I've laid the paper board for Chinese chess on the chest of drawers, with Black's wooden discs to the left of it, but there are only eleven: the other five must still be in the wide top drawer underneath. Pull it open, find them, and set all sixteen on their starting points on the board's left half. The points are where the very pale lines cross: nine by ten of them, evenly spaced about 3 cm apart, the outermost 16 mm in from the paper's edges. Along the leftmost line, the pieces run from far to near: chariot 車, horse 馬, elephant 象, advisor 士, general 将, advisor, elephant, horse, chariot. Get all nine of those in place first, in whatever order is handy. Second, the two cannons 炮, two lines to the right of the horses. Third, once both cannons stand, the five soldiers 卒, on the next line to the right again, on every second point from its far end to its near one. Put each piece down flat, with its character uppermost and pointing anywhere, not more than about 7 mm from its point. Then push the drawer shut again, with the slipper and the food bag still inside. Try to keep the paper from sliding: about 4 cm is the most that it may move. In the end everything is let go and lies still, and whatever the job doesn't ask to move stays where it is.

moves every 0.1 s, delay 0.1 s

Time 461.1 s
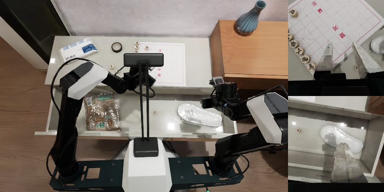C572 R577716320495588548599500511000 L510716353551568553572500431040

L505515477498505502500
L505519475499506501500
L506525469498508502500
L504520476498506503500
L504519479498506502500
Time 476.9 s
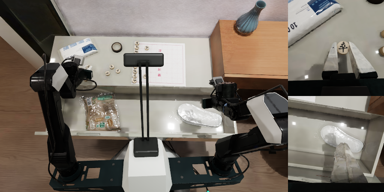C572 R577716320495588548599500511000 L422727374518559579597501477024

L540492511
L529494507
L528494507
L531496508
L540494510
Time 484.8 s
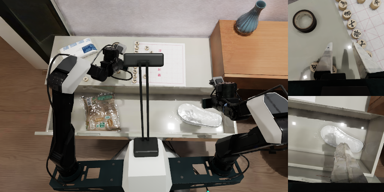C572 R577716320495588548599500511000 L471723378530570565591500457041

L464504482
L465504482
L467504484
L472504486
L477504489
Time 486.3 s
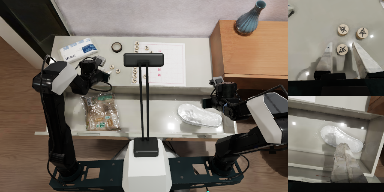C572 R577716320495588548599500511000 L447729367530570565591501458041

hold
hold
hold
L500506499
L500512499
L500516497
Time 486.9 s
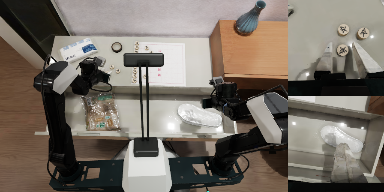C572 R577716320495588548599500511000 L447730367530569566591501458041

L500514497
L500507498500500500475
L499503499500500500475
L499501499499500500485
L499501499499500500493
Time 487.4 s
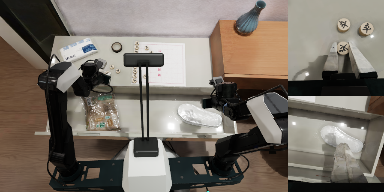C572 R577716320495588548599500511000 L447734367530570565591501458024

L499501499500500500493
L500501499500500500493
L500488500
L500476499
L514472505
L528475510
L530485507
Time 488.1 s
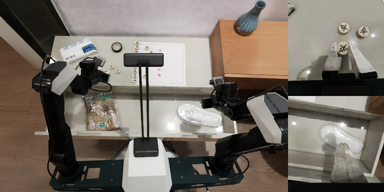C572 R577716320495588548599500511000 L448728367528571565591502459024

L532490507
L535492509
L543491510
L533494506
L532495507
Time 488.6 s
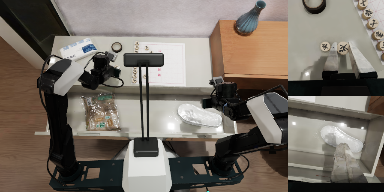C572 R577716320495588548599500511000 L462724371529570565591502458024

L535496508
L543495509
L533497506
L532497506
L535498508
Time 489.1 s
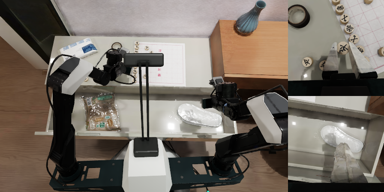C572 R577716320495588548599500511000 L476723375529570565591502458024

L543498509
L533498506
L532499506
L535501507
L541500509
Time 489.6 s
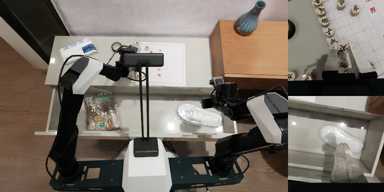C572 R577716320495588548599500511000 L491723379529570565591502458024

L529502503
L525503503
L523503505
L525503505
L521505502
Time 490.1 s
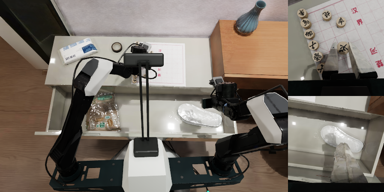C572 R577716320495588548599500511000 L503725382529570565591501458024

L517504501
L513500501
L508502501
L504504500
L502506500
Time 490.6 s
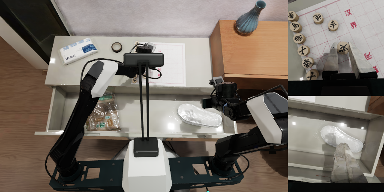C572 R577716320495588548599500511000 L508728383529570565591501458024

L501506500
L501506501
L499506502
L500504501
hold
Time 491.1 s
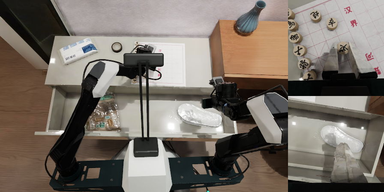C572 R577716320495588548599500511000 L508730383530570565591501458024

hold
hold
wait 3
L502501501
L503503503
L503505502
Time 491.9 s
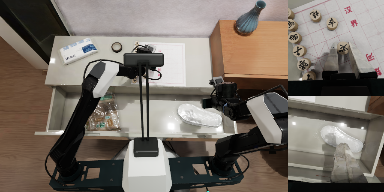C572 R577716320495588548599500511000 L508731383530570565591501458024

L501505501
L499506500
L498508501
L498506501500500500514
L499504501500500500510
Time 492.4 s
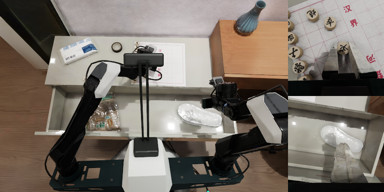C572 R577716320495588548599500511000 L509733383530570565591500457025

L499501501500500500506
hold
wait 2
L499487500
L499475500
L489473498500500500507
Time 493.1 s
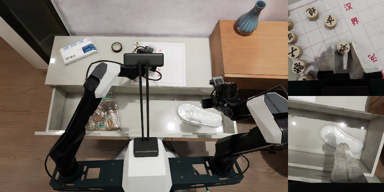C572 R577716320495588548599500511000 L508733383530571564590501457034

L481477495501500499507
L471486491500500500505
L465493489
L466496492
L465495492
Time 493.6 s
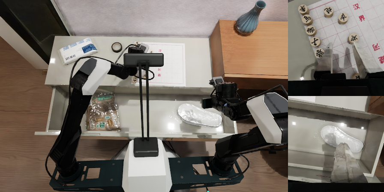C572 R577716320495588548599500511000 L498725380530570564590500457040

L464495491
L460496490
L474497494
L474498494
L470498491
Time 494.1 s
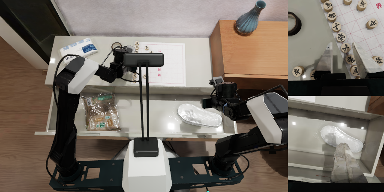C572 R577716320495588548599500511000 L483724377530570565590500457040

L460500489
L472497495
L473497494
L469498492
L460500490
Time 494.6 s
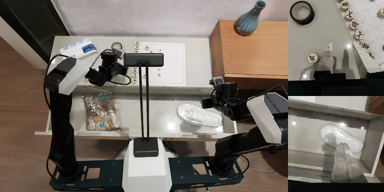C572 R577716320495588548599500511000 L469724373531570564590500457040

L472498494
L473499493
L469500491
L459501490
L472499494
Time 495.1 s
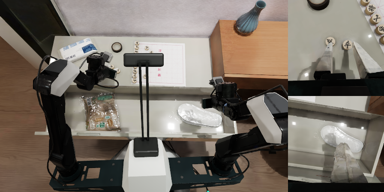C572 R577716320495588548599500511000 L454724369531570564590500456040

L473499494
L469500492
L460501490
L472500494
L472501493
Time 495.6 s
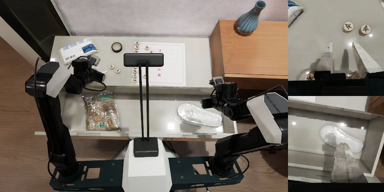C572 R577716320495588548599500511000 L440724365531570564590500457040

L469501491
L460502490
L472501494
L474501494
L476502493
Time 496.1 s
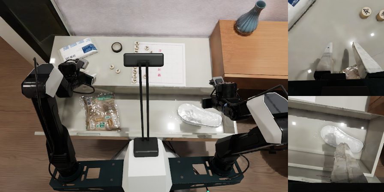C572 R577716320495588548599500511000 L427725362531570564590500457040

L473503493
L478502494
L482503495
L486503496
L493505497
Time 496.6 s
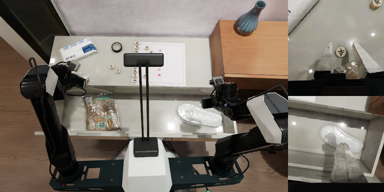C572 R577716320495588548599500511000 L417726359531570565590500457040

L498507498
L501509499
L502510499
L503509499
L503508499
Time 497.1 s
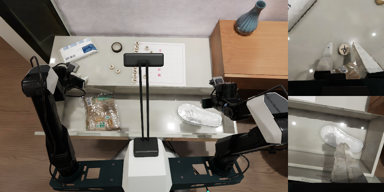C572 R577716320495588548599500511000 L415728359530570565591501458040

L504504499
L503502499
L503500499
L502500499
L502500499
L502500500
L502500500
hold
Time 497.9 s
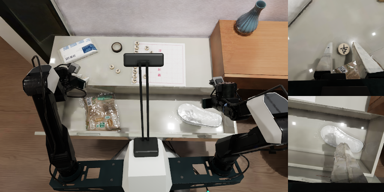C572 R577716320495588548599500511000 L416730359530570565590501457040

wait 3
L501505499
L502511497
L502514496
L501514497
L500507499500500499475
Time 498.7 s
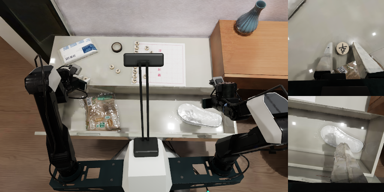C572 R577716320495588548599500511000 L417733359530570565590501457040

L500503500500500499475
L500501500500500500485
L499501500500500500493
L500501500500500500493
L500501499499500500493
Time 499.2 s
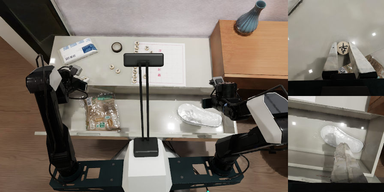C572 R577716320495588548599500511000 L417734359530570565590501457024

L500488499
L500475500
L514476503
L528482507
L529492505
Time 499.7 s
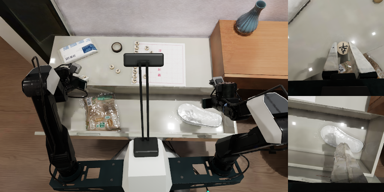C572 R577716320495588548599500511000 L419728358529571565591501458024

L531495503
L533494505
L542492505
L530493504
L530494504
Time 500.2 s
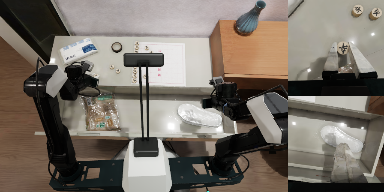C572 R577716320495588548599500511000 L435727359530571564591500458024

L533495505
L542494505
L530496503
L530497503
L533497504
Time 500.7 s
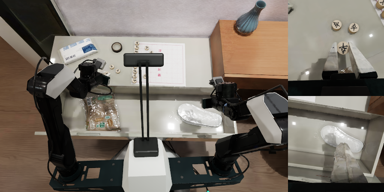C572 R577716320495588548599500511000 L448725361530570565591501458024

L542496504
L530498503
L530498503
L533498504
L542497504
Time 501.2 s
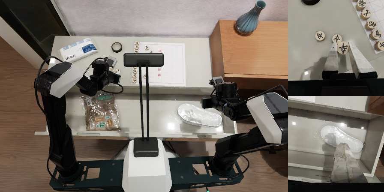C572 R577716320495588548599500511000 L463724363529570565591501458024

L530498502
L530498502
L533499504
L541498505
L529500502
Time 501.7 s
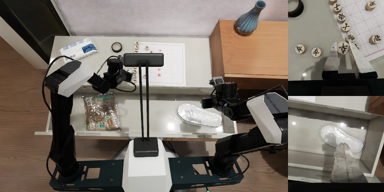C572 R577716320495588548599500511000 L479723365529570565591501458024

L529500502
L533500504
L541499504
L530501502
L527503502
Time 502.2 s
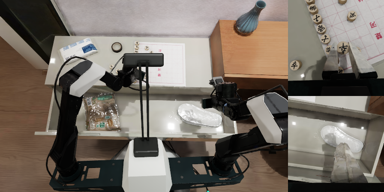C572 R577716320495588548599500511000 L494724366530570564590501457024

L525505503
L526504503
L522506501
L517503502
L514501502
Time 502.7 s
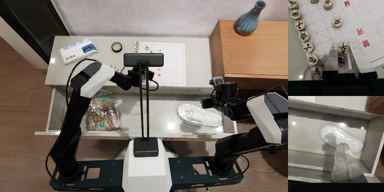C572 R577716320495588548599500511000 L504726367530570564590500457024

L509500501
L504503501
L501506501
L499508502
L499508502
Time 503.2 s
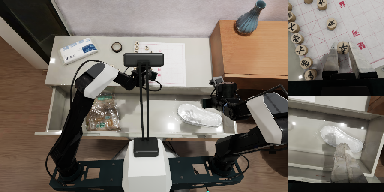C572 R577716320495588548599500511000 L508728367530570564590500457024

L498507503
L497506503
L497504503
L498502502
L498501502
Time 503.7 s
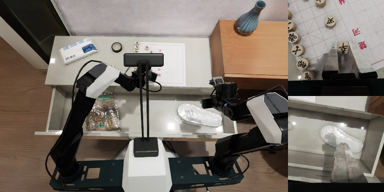C572 R577716320495588548599500511000 L508730367531570564590500457024

L498501502
L498500502
L498500503
L498500502
hold
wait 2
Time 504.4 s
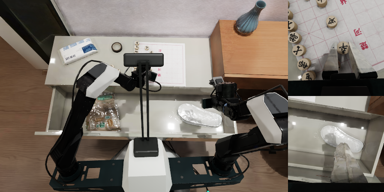C572 R577716320495588548599500511000 L507730367530570564590500457024

hold
L501501502
L502502504
L501504503
L500506501
L500508500
L500510499
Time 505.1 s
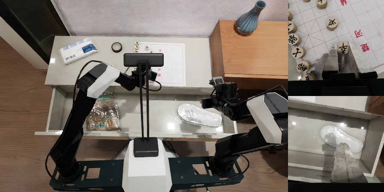C572 R577716320495588548599500511000 L508731368530570564590500457024

L500506499500500500514
L500503500500500500510
L500501500500500500506
hold
hold
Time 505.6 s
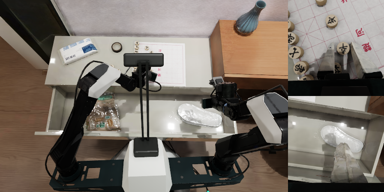C572 R577716320495588548599500511000 L508733368531570565590500457034

hold
L500488500
L500475500
L487472502499497500507
L477472505499493499507
L466483505497490501505
L461493504496489502500
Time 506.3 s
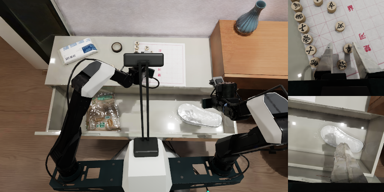C572 R577716320495588548599500511000 L502724370527571565593499463040

L463497504496490502500
L463499503495489502500
L461498504494487502500
L468497505496489502500
L469498505496489501500
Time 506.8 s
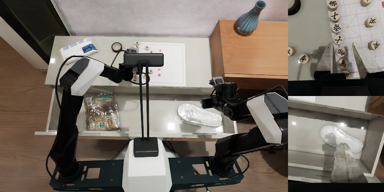C572 R577716320495588548599500511000 L483723372511577562598500483041

L466500504495487500500
L469500504496489501500
L468499505496490501500
L466500505495488500500
L465500506496488500500
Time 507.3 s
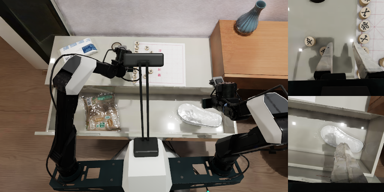C572 R577716320495588548599500511000 L469725373500582557600500500041

L469500507498491500500
L473501505498493500500
L475502503498494500500
L479502502498496500500
L483501502499496500500
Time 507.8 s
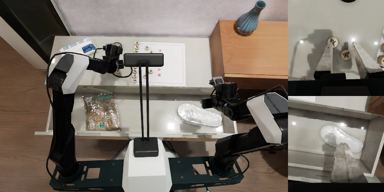C572 R577716320495588548599500511000 L456726375493585553599500512041

L488501501499497500500
L494504500
L497506500
L497507500
L498509499
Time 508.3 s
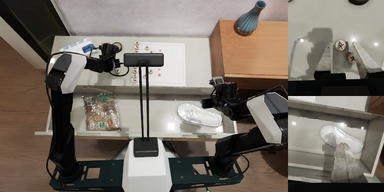C572 R577716320495588548599500511000 L452727376492585552599500516041

L498510499
L499508499
L499504499
L500502499
L500501499
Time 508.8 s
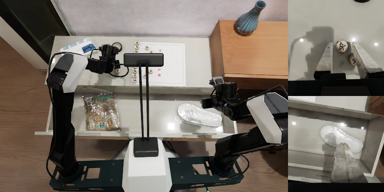C572 R577716320495588548599500511000 L452730376491585552599500516041

hold
L499506499
L499512500
L499514499
L500513498
L500507499499500500475
L500502500500500500475
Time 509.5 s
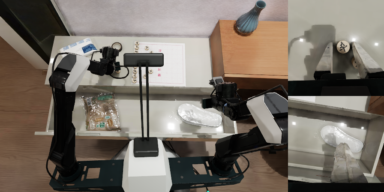C572 R577716320495588548599500511000 L451735376492585551599500516031

L500500501500500500485
L500499501500500500493
L500500500500499500493
L500500500500499500493
L500487500
L500475500
L510468497
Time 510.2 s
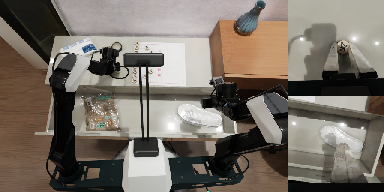C572 R577716320495588548599500511000 L451734375491586550599502516024

L523465495
L535477488
L538486486
L538492485
L539495484
